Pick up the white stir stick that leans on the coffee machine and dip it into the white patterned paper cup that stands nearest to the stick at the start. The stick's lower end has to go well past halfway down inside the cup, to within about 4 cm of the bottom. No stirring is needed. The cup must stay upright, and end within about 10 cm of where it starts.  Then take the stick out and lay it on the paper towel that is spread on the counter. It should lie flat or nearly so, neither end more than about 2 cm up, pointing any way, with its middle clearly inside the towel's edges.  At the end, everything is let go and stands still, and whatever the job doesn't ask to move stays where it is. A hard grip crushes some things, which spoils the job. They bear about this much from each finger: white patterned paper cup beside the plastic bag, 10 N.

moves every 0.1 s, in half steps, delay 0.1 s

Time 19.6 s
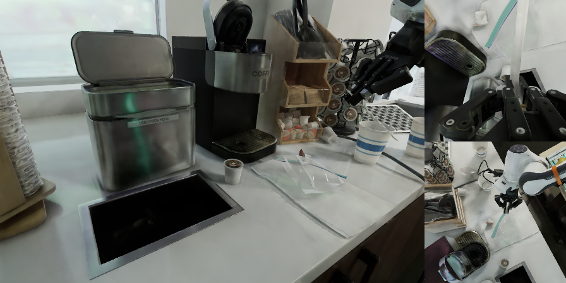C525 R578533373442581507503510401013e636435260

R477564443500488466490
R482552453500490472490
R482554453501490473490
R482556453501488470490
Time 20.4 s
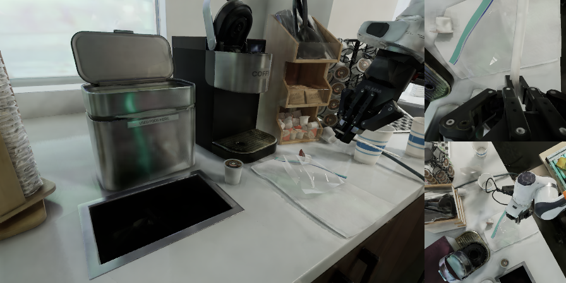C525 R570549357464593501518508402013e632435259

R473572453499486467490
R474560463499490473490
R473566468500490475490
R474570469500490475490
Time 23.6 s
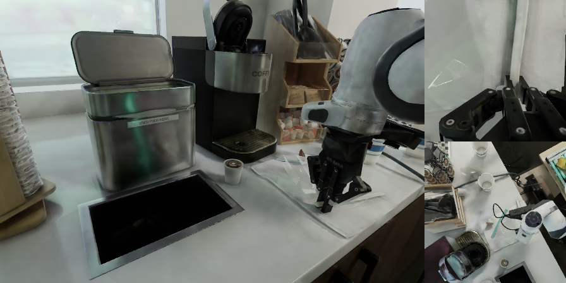C525 R562581343494600498532500405013e622437281

R501498499499498499514
R501498499499498499514
R503500497499500499512
R503500497
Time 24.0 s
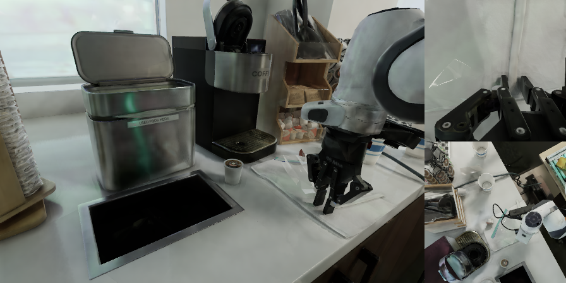C525 R561581344494600499533501405025e622437281

R503500497
R503500497
hold
hold
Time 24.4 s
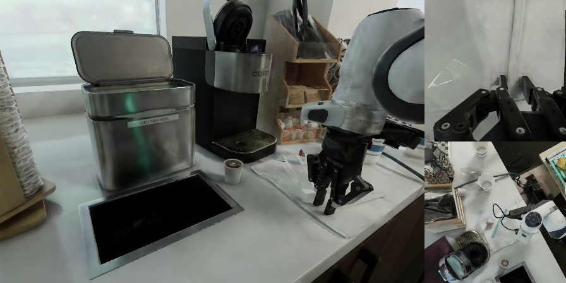C525 R562582343494600498533500406027e622437281

hold
hold
hold
R500474500
R500448500
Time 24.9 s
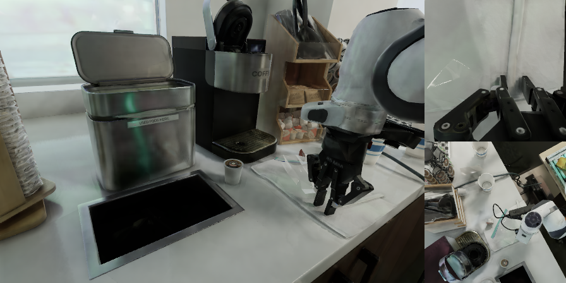C525 R562581343494600498533500406027e622437280

R500408500500500500509
R501376499501500501509
R501366496503498503523
R503368492503498506515
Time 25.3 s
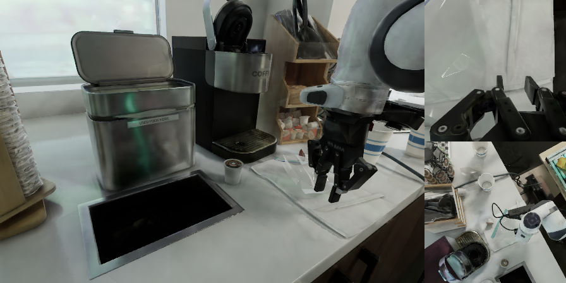C525 R562571344497600497532498405037e624436274

R501394487503496506520
R499418484501496507511
R497452486499496507508
R494476486497496508500
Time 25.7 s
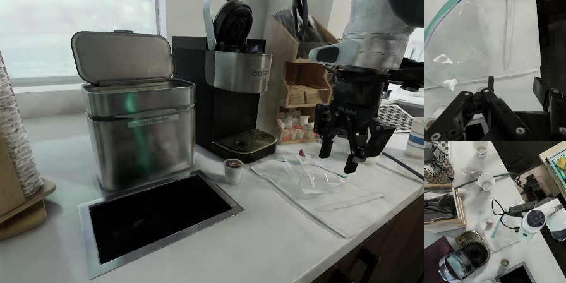C525 R562556345497600499531500405058e627435262

R493490487497496508500
R493496487496496507500
R493498487496496507500
R491498489497496508500
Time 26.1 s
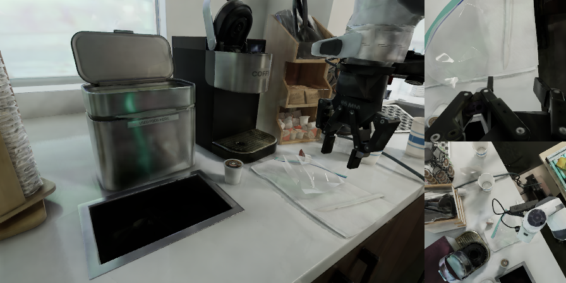C525 R563554344497600499531500405059e628435260

R493498490499496507500
R497498494
R501498496
R503500497
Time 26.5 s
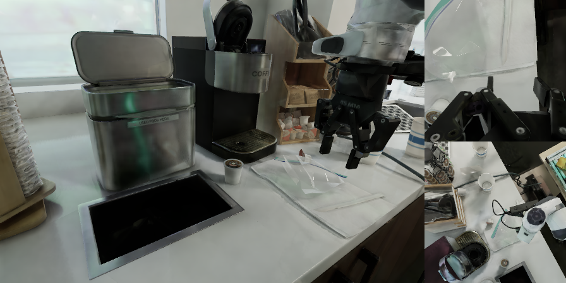C525 R561554343494600497533499406059e628435259

hold
hold
hold
hold
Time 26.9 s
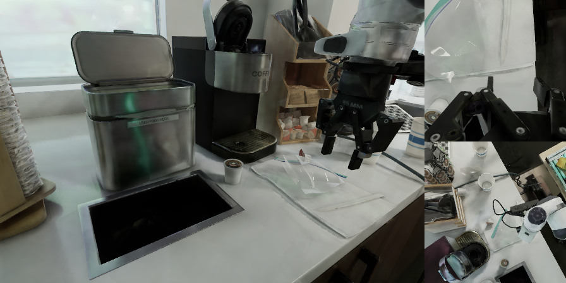C525 R562554343494600497533499406059e629435258

R499502504
R499502504
R499502504
hold
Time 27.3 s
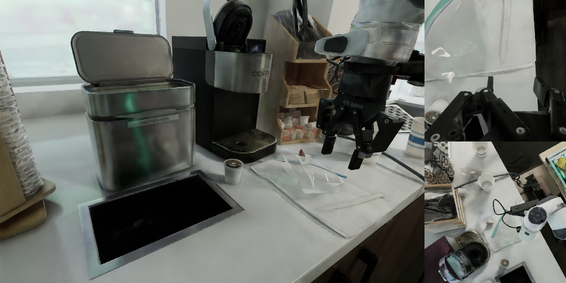C525 R562554343494600498533500406059e629435258

hold
hold
hold
hold
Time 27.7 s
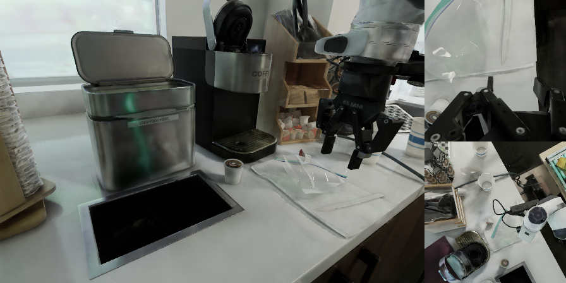C525 R562554343494600498533500406059e629435258

hold
hold
hold
hold
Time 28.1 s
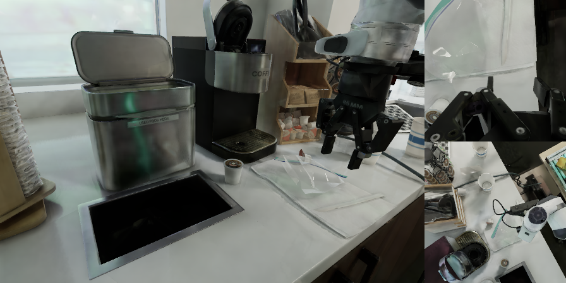C525 R562554343494600498533500406059e629435258

hold
hold
hold
hold
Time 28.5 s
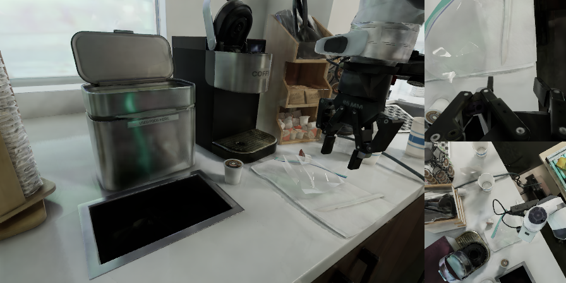C525 R562554343494600498533500406059e629435258

hold
hold
hold
hold
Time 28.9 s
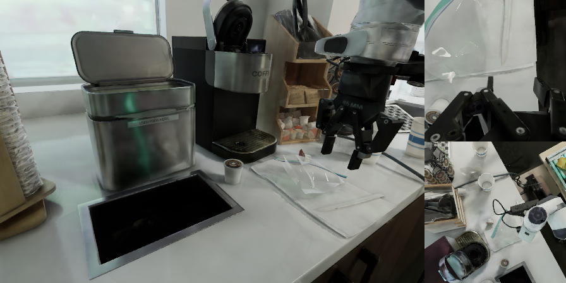C525 R562554343494600498533500406059e629435258

done
